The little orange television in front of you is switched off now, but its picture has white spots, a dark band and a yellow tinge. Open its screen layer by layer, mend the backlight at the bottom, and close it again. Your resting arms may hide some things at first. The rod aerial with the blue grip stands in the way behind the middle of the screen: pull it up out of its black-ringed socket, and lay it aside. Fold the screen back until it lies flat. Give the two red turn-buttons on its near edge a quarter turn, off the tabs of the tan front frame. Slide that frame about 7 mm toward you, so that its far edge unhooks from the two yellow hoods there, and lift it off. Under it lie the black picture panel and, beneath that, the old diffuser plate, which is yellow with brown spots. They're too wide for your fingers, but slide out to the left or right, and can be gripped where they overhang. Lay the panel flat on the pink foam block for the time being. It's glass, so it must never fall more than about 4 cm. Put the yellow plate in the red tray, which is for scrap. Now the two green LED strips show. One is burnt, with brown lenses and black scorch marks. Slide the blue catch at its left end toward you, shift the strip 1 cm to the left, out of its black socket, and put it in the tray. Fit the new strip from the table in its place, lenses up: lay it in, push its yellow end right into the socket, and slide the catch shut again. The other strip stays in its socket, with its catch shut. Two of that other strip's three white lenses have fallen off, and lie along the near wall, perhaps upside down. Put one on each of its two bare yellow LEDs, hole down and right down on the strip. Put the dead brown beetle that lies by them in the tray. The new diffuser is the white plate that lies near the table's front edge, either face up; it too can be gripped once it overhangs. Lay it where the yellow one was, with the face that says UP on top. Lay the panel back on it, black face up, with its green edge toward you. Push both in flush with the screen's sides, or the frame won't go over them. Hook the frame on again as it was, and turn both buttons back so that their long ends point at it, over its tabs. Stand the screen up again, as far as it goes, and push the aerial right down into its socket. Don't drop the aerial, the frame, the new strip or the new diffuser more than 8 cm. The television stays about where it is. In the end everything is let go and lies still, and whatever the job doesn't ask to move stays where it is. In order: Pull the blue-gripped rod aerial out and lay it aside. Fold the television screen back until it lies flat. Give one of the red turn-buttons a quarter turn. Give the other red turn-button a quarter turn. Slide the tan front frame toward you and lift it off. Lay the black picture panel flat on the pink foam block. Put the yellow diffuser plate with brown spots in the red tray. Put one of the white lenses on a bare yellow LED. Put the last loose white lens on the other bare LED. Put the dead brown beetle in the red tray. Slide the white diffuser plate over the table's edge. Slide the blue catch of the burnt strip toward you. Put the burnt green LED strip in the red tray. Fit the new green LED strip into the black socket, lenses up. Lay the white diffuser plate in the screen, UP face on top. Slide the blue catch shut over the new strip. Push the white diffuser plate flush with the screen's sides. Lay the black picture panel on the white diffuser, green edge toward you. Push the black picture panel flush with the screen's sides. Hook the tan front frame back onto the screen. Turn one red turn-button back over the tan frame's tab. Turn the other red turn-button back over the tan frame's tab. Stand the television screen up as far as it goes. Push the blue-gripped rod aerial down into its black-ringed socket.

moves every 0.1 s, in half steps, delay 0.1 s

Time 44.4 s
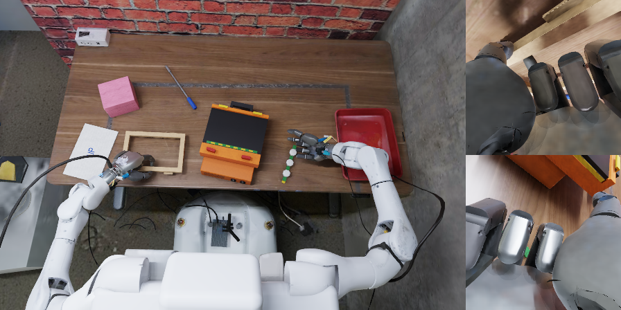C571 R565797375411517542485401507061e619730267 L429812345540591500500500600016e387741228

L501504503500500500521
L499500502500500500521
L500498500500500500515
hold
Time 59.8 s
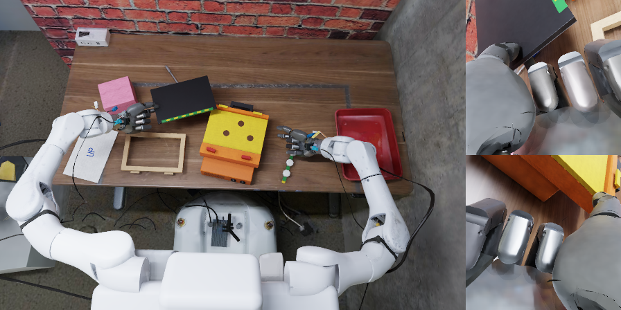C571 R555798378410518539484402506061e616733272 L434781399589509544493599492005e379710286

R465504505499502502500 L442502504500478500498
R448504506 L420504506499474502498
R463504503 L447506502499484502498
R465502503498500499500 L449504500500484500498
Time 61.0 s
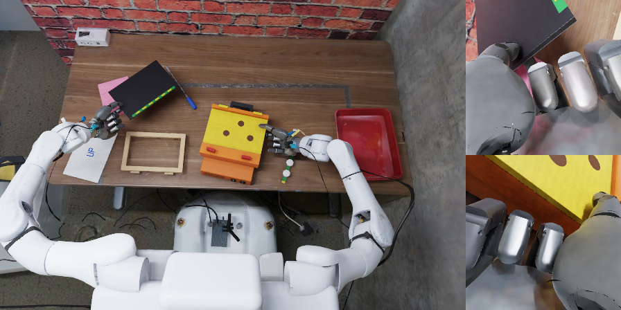C571 R538800381410518541484402508061e610740275 L401782401565510575497599490005e374706274

R497510501 L439506495500480500498
R496514501 L421510491499476502498
R496510499 L448510492497484501498
R496508499 L449512490497482501498
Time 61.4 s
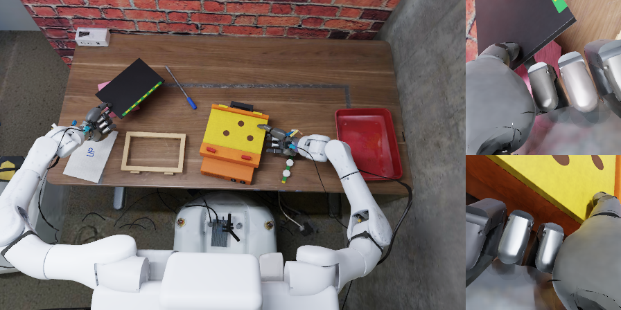C571 R537802382410518541484402508061e609741276 L389783400554510583498599489005e373704270

R496512499 L436508490499478502498
R496514499 L423514485499474502498
R499512497 L450516486498484499498
R499512496 L464528488498488499498
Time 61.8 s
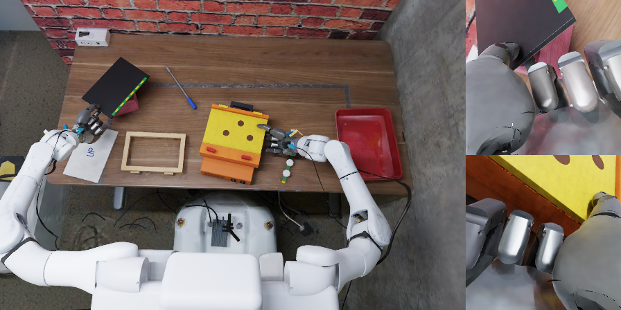C571 R536802382410517541485401507061e609741276 L378783399543510590499599490005e372706266

R499512496 L465538491500488500498
R508512494 L475548494500492500498
R518512491 L490554492e509552497
R526510490 L499542497e510552495
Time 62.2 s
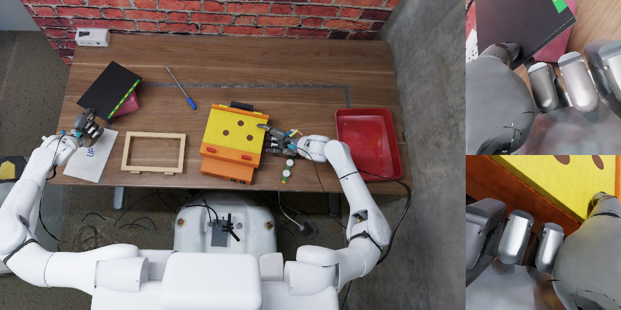C571 R536802382410516541485401507061e609741276 L373790398538510592498599490005e373709266

R531512489 L501530498
R531512489 L498520499
R531510489 L498516499
R533512490 L498514499e508530494
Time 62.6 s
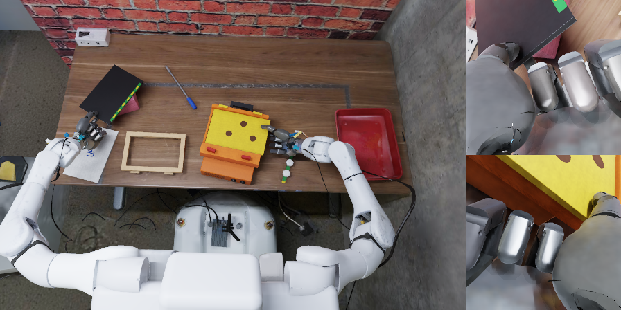C571 R541802381410516541485401507061e611739274 L373795397538510592499599489005e374716265

R531512489 L500514500e508534494
R531510489 L499510497499498497530
R531510489 L499504497498498499530
R522512490 L497502497500498500519
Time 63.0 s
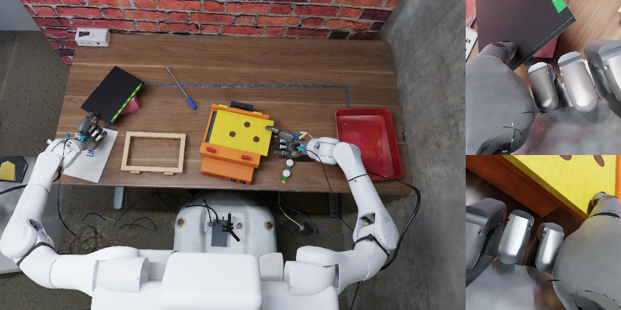C571 R546802380410516541485401507061e613738273 L373797397538511592499599489027e375720264

R513512494 L499504497e503512497
R510504495 L490504480e497502482
R510494495 L479504462
R509486490498500499478 L470502450
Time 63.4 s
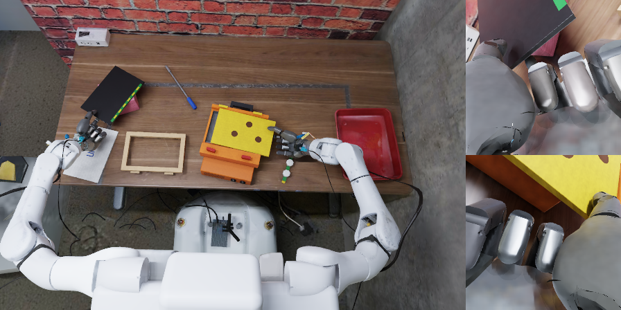C571 R548802380410517541484401507061e614737272 L372796395538509592500600490029e375719262

R506482487499500502478 L469500448
R504486482501498504492 L478482459e493486464
R503494478500496506500 L485472470e497500465
R502494482500496506500 L489464482
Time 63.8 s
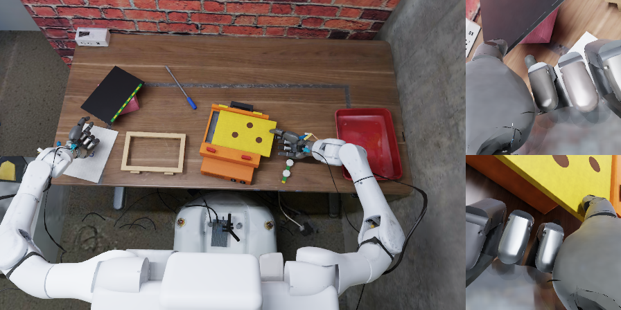C571 R548799377410515540487401507039e615735271 L367793388538511592499599489029e373714257

R502494486 L492470487
R502496488499498502500 L494480487e502516480
R501496492 L495486488e506532481
R501494490499498504500 L499490496
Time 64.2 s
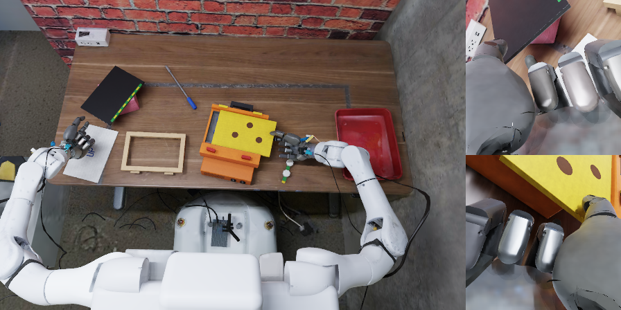C571 R548798375409513539489401507039e616734269 L366788385538511592498599488029e373715253

R502492486500496506500 L499492502
R503492484500496506500 Le507528498
R505496485 Le509534497
R503496484499498504500
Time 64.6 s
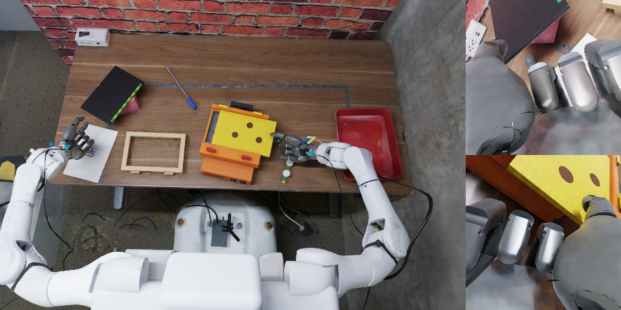C571 R549797372407510537492401507039e617733268 L366788385538511592499599489029e374719251

R499494489 L499496504
R502498494
hold
L497504497
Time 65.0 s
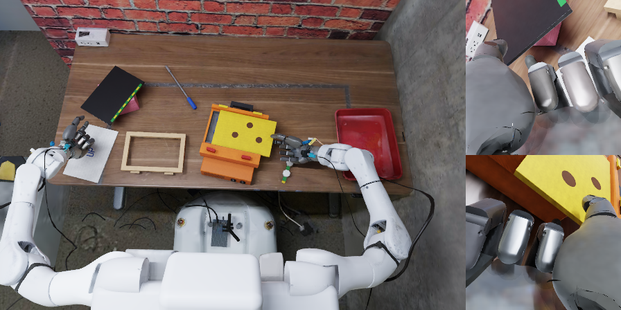C571 R548796371407508536494400507039e618733267 L366787386538510592499599490029e374721251

L497504497
L499502497
hold
L499502497
L499504497
L499504497
hold
R493500502502500501485 L528494499504508508505
R488502505502500501485 L557486500507518517505
R488502505500500500494 L563482500508518513500
